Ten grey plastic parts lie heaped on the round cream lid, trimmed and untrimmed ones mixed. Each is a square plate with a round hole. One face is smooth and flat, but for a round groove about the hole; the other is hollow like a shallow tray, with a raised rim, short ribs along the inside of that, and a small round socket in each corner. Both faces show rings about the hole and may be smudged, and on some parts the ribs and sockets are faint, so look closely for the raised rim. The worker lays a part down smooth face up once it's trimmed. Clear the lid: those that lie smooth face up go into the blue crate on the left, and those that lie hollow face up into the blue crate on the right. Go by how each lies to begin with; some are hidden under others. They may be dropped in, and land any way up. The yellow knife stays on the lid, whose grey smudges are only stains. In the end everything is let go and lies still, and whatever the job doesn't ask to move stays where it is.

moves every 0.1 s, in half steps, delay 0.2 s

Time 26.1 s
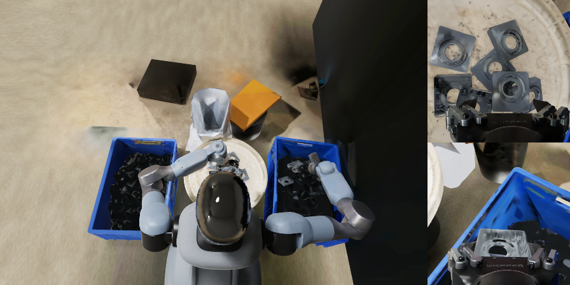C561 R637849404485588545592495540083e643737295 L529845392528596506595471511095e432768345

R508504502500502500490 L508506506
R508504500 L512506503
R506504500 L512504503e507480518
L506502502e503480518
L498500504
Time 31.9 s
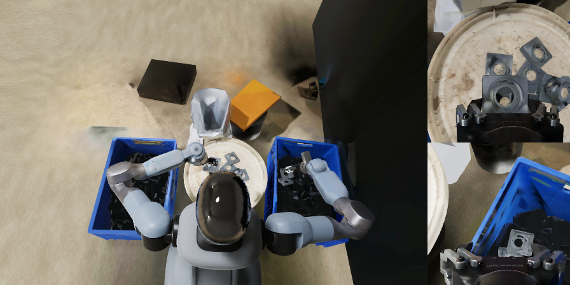C561 R626850401491592537596497529097e643738295 L496832395524595521597478490075e401749340

R419492489488510501500e503466544 L438514496510508505490
R429492486488508497500 L438514494508508504490
R431490488490510497500 L438516494508508504490
R423494487488510499500 L436516496508508504490e462466466
R423496487488510501500 L439518492508508504490e464464470
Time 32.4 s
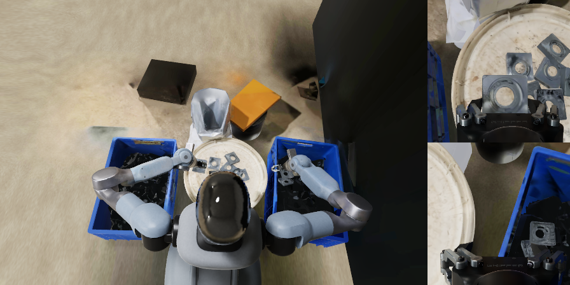C561 R607849398496596528599499517097e642735303 L481836395523593529596483480075e390743331

R427494488490508499500 L434514498508506504490
R427496486490508499500 L436514496508506504490
R423496487490508501500 L436516498508506504490
R425494488490510501500e479496551 L438518494506506504490
R425492490490510501500e475488558 L434516496508506504490
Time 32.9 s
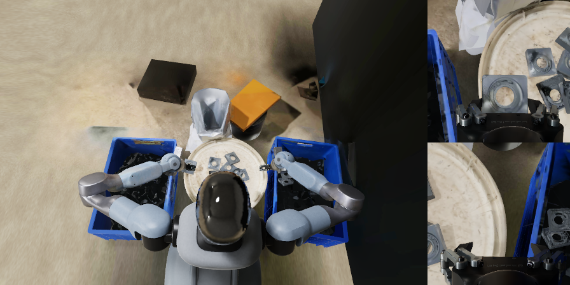C561 R589848394499598517600500507097e638736313 L465839395523591535595487472075e382736322

R431494490492508498500 L434516498508506504490
R431496488492508498500 L434518494506504504490
R427498486490508499500 L434518498506504504490
R425496488492508498500e465502552 L434518498506504504490e484474473
R427496492494506500500e465498550 L432518498506502502490
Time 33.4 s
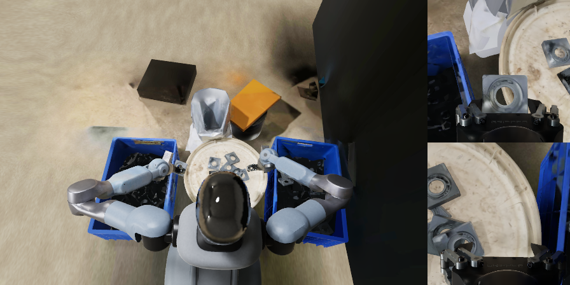C561 R570847391501600508600499497097e632737325 L450843395523589540593492465075e376730313

R433498490494506498500 L430516498506502502490
R433500488494506498500 L430514500504502504490
R429500486494506500500 L432516498504502504490
R429500488494506500500 L432516500504502502490
R429502488494506500500 L430518496502502502490
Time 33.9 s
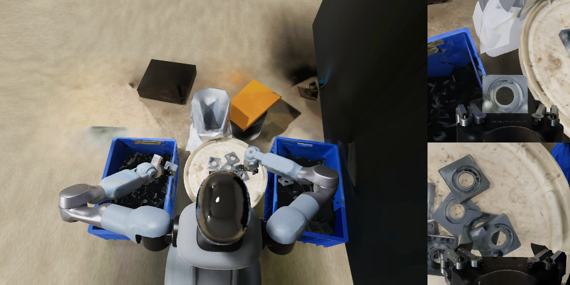C561 R552847388502600502600498490097e622740336 L434846395523587544592495461075e373725306

R431502488496504500500 L428516498504502504490
R431504486496504500500 L430516498
R435504486 L436516496
R459502492 L456510501502500502490
R470502494498502500500 L462508500
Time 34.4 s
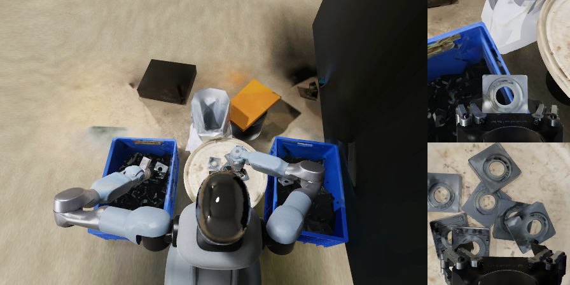C561 R534848385502600498599498486097e612745344 L419850394523586546591498458075e372723301

R470504494 L466506498
R465504492 L462506498
R476504495e479500515 L470504500
R480502495e481498513 L476504499
R484500497 L480504501
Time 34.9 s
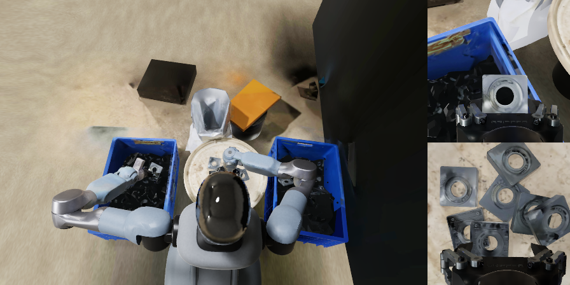C561 R525848384501600497599498486097e605748347 L411852394523585547591499458075e371722300

R488502497 L484504501
R490502497 L484502499
R492502496 L486502499
R490502495498502498500 L484502499
R492504494 L486502499
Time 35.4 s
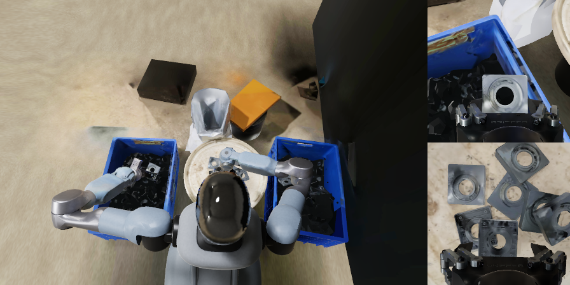C561 R521848383501600498599498485097e602748349 L407852394523586547591499458075e371721300

R494502496 L490502501
L494500500
hold
hold
hold
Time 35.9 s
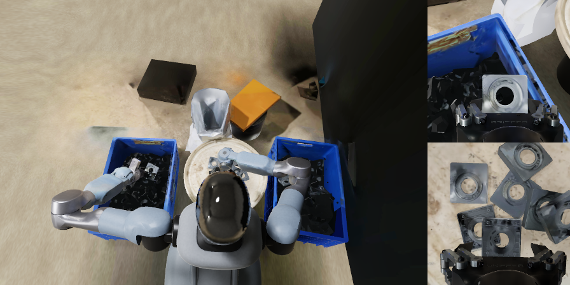C561 R520849383502600497599498485097e601748349 L405853394523586547591499458075e371721299

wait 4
R500516500 L500500500500500500522
R500528502 L500500500500500500522
R502532500500500498500 L500500500500500500520
R502526500 L500500500500500500507
R500522500
R502518502500502498500
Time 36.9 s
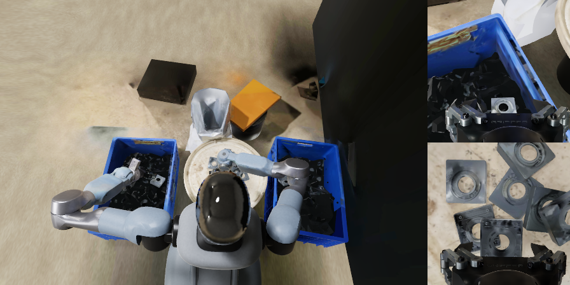C561 R519853383502600497599497484097e599750349 L405853394523586547591499458096e371721299

R502514500
R502512500
R504514502
R502514502
R502510500
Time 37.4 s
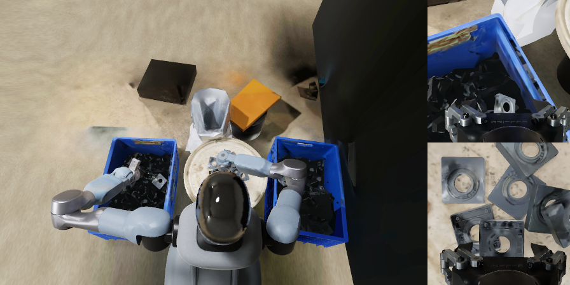C561 R519857383503600496598496483097e598752349 L405853394523586547591499458096e371721299

R500504500
hold
hold
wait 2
R500502500500500500460
R500502500500500500460
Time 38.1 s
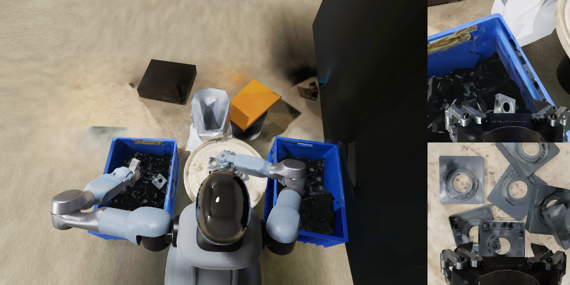C561 R520858383503600496598496483097e597752349 L405853394523586547591499458096e371721299

R500500500500500500460
R500500498500500500460
R500500498500500500460
R500500500500500500460
R500472500
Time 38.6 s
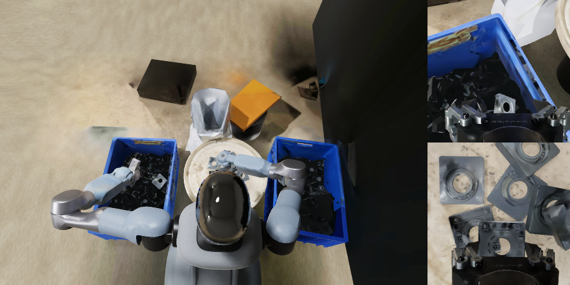C561 R520859383503600496598496483076e597752349 L405853394523586547591499458096e371721299

R500444500
R514414503504496500490
R532400502508494502490
R558402501510490503490
R576410497512486503490
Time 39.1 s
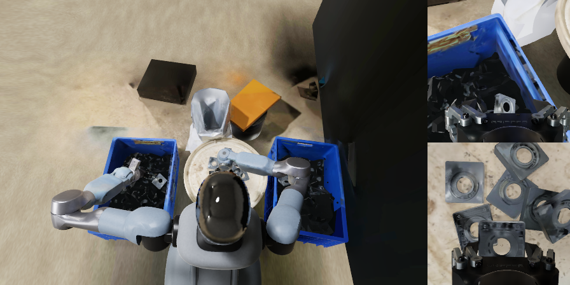C561 R522847382504600497599495485076e602747349 L405853394523586547591499458096e371721299

R586424495514486501490
R584430493514484503490
R546458493508490502490e550456467
R512484499e514476493
R494498498
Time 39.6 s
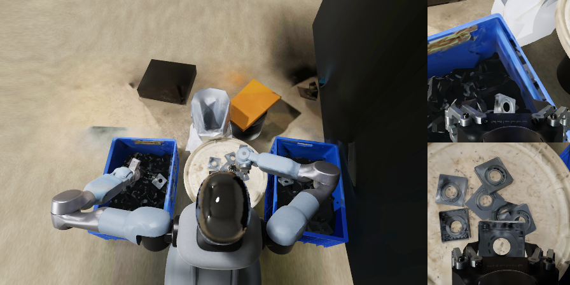C561 R542829382502600508600498495076e623734339 L405853394523586547591499458096e371721299

hold
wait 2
R520504499504496502490 L530500498502508502500
R540508498508492502490 L560500498502514504500
R552512491508492500490 L580500497502516504500
R545514487506490500490 L582498499502516504500
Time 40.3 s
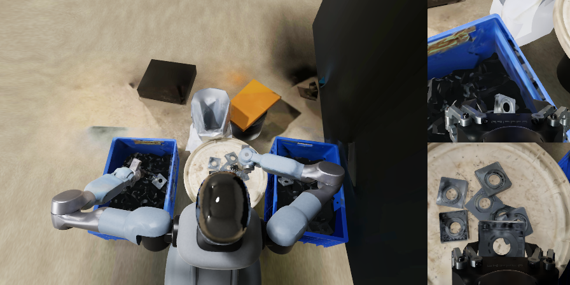C561 R544828382501599511600499498076e626731336 L408853394523586547590501455096e371722300

R547514489506490500490 L580500495502516504500
R550514491506492502490 L580498497502516504500
R548514491506492502490 L578498495500516504500
R550514491508492500490 L580498499502516504500
R547514489508490500490e526476460 L578498499502514504500e511530515
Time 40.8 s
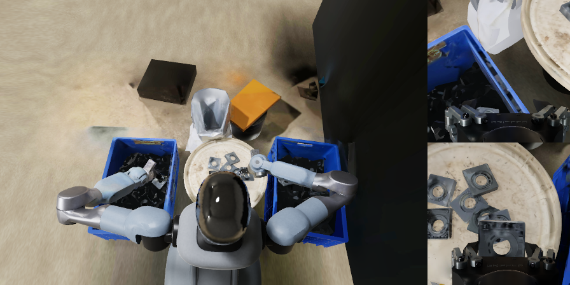C561 R556831381499598519600500506076e635728325 L427853393525586545582505444096e373725304

R547514487506490500490e524474461 L580500495502514504500e511532515
R552510493506492500490 L580498495502514502500
R550510495506492500490 L580500493500516502500
R550512491506492500490 L576498497502516504500
R550514491506492500490 L578498499502514504500
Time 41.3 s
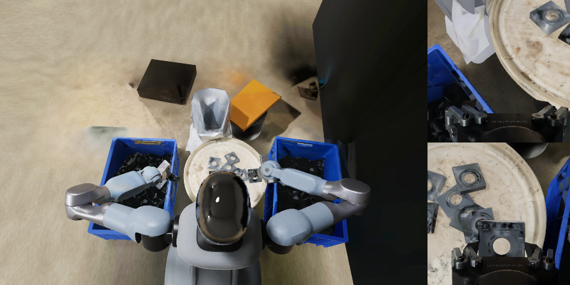C561 R568834380497597526599499515076e641724314 L445852393527586543574510434096e376731310

R552516491506494500490 L578498497502514504500
R552516491506494500490 L578498497502514504500
R554514491506494500490 L578498495502514504500
R554514493506494500490 L576498497502514502500
R554514493506494500490 L576498497502512502500
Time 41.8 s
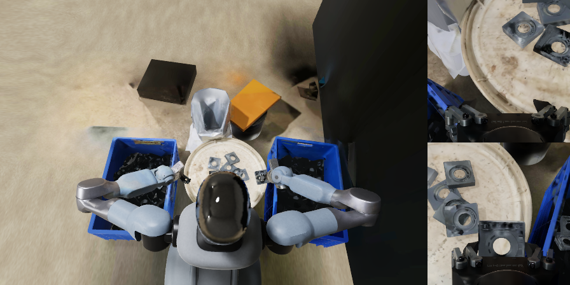C561 R579837379494595532597499522076e645720303 L464852393529587541565514425096e381738319

R554514493506494500490 L576498497502512504500
R554514493506494500490 L578498495500512504500
R554514493506496500490 L576496497502512504500e541510554
R556516493504496500490 L576498499502510502500e544506557
R554516493504494500490 L572498500502512504500
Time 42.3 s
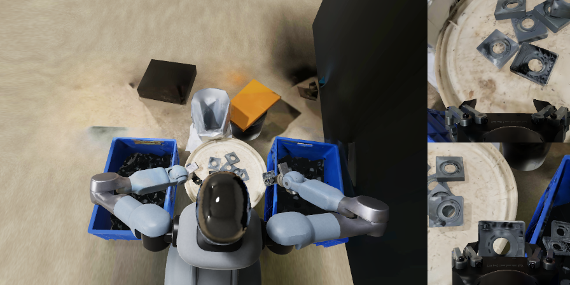C561 R591839378491592537596498529076e647717294 L483852392530587539556517419096e389744328

R556514495504496498490 L570500500502510504500
R556514493504496498490 L572498500502508502500
R554512495504496500490 L572500498500508502500e555502553
R556514493504498500490 L574500498500508502500e559496557
R558514493504498498490 L572498504504510504500
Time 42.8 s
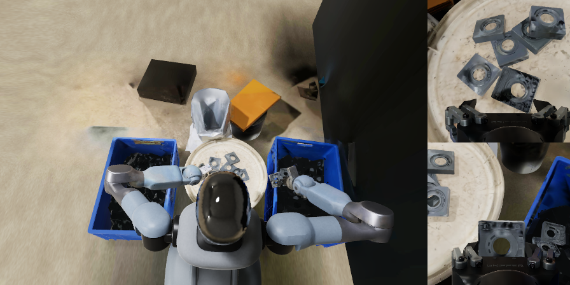C561 R603842377488590541594497534076e648715289 L501852391531587537549519415096e401748340

R556516491504496498490 L570498502502508504500
R556514493 L570500498500506504500
R558514493502498500490 L574498502502506502500e569494546
R556512495 L572498502502506502500
R560514492502500498490 L570498502502506502500
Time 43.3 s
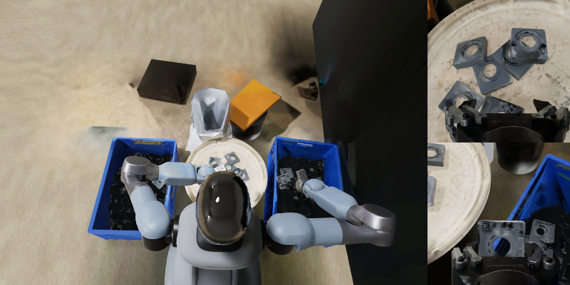C561 R615845376486589544593496537076e648714286 L520852391532588536543520412096e416749351

R556514493 L570498500
R554514491500498498490 L564498500502502502500e568490532
R536508494 L540500502e552478529
R530506496 L532500506
R524506495 L530500504
